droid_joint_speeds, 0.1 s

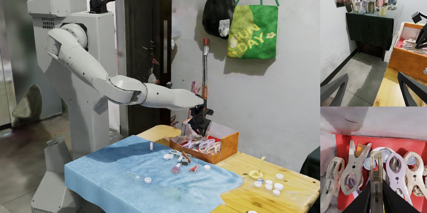R joints -68 -25 94 74 -50 -49 25, 648 41 80, 12 32 -94, 93 -36 -1, 19. L joints -31 3 2 -127 3 25 0, 450 248 155, 95 2 -32, 1 -100 -1, 90. Camera 1060 -1711 889, -32 88 -34, 94 35 0

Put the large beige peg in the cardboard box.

[0.01, 0.04, 0.02, -0.06, 0.01, 0.03, 0.02, 0.95, 0.00, 0.00, 0.00, 0.00, 0.00, 0.00, 0.00, 0.01]
